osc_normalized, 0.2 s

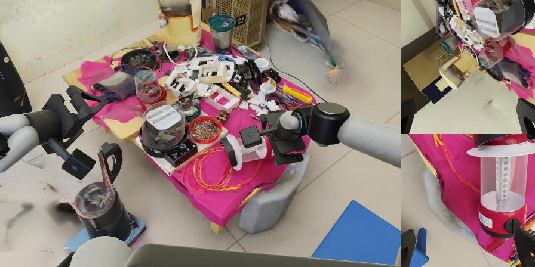R 463 -109 168, 21 14 -97, 92 30 24, 89. L 376 298 341, 77 -39 -51, -17 65 -74, 89. Camera -42 46 794, 65 4 -76, 7 -100 1

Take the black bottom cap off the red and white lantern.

[0.064, 0.041, 0.010, 0.012, -0.026, 0.040, -0.98, 0.041, -0.019, -0.006, -0.091, 0.027, 0.017, -0.99]
